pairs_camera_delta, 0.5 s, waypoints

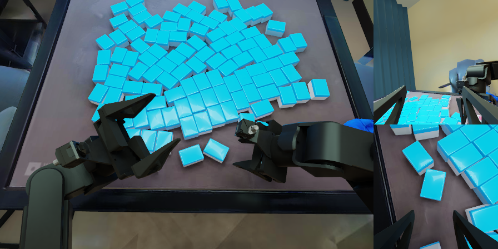R 120 62 443, -54 15 83, 30 -88 36, 54. L -41 -7 311, 80 -53 -29, 49 85 -20, 79. Camera 485, -1 -37 -93

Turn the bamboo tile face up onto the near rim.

R: position x=-43 y=-3 z=+6 rotation rx=+1.8 ry=+0.1 rz=+12.5 grip=+1 | L: position x=+0 y=+0 z=+0 rotation rx=+0.1 ry=+0.0 rz=+0.0 grip=+1
